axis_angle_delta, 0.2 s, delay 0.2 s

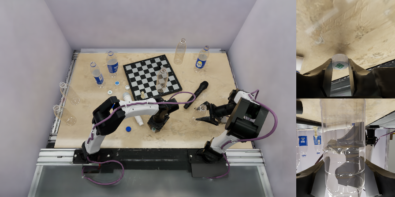R 201 -259 115, 2 75 -66, -100 3 1, 55. L 149 -27 30, 1 -2 -100, -58 -81 1, 29. Camera -161 1 968, 47 1 -88, 0 -100 -1

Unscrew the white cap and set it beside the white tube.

right position: -0.2 0.4 -0.4; rotation: 0.95 0.13 -0.28 3.2; gripper: 8.9
left position: -0.5 0.4 -1.7; rotation: 0.81 0.52 -0.26 1.8; gripper: 5.3
